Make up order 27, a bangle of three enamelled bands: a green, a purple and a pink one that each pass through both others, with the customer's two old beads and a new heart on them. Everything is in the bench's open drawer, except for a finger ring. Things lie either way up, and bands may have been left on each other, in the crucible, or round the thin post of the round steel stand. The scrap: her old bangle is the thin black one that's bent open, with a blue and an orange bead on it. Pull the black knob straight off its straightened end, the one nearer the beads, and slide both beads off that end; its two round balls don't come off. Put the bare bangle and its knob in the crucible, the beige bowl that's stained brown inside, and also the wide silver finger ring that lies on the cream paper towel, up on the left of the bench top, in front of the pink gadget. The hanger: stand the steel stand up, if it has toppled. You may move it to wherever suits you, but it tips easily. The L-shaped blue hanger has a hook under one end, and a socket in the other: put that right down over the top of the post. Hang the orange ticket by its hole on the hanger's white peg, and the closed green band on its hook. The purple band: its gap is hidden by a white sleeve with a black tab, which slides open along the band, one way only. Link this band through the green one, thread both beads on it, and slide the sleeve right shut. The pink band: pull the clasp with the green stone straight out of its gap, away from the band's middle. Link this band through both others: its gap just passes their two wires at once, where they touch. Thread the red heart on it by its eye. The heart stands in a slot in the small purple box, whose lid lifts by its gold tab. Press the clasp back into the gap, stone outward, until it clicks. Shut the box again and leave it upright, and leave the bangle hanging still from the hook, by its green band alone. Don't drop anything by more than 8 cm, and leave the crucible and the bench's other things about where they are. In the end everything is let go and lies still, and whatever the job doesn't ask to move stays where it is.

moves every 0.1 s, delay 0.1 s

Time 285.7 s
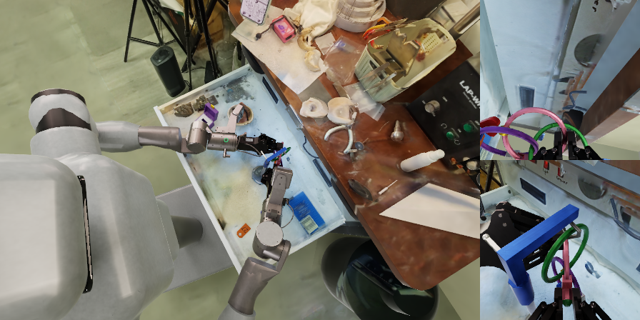C575 R531694301518551584598502479011e488664171 L534684315600504494506404527006e388666315

R501498501 L500498492
R501498501 L500498491
R500498501 L500498491
R501498501 L500498491
R501499501 L500499494499502500514
L500499497499501500511
R500499501 L500500500500500500508
L500501504
L500501503
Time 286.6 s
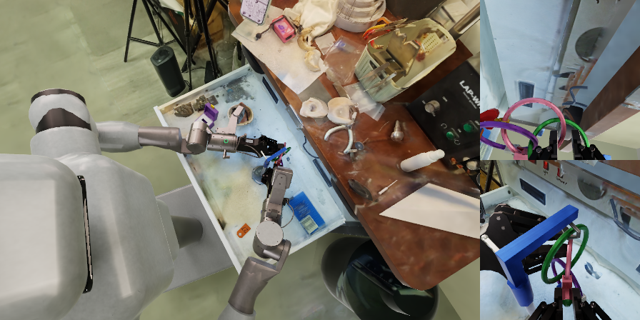C575 R531694302518550585598502479011e488664171 L534684313600504492506404528016e388666315

L500502503
L500502503
L500501502
L500501502
L491500502
L483500502
L484500501
R500502500 L487500500
